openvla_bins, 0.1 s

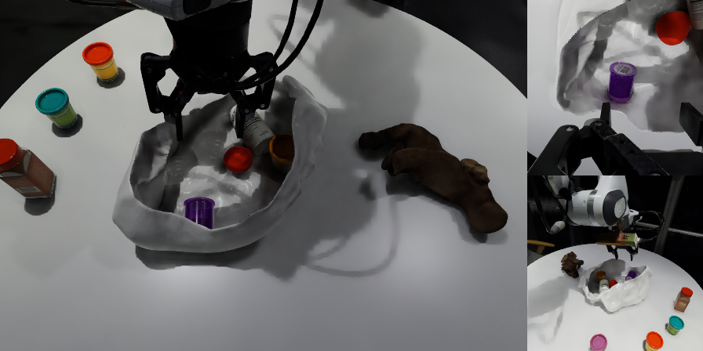R -65 -53 479, -11 70 71, 97 -7 22, 64. Camera 563, 0 -46 -89

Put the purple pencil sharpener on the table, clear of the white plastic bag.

127 132 131 128 128 130 197
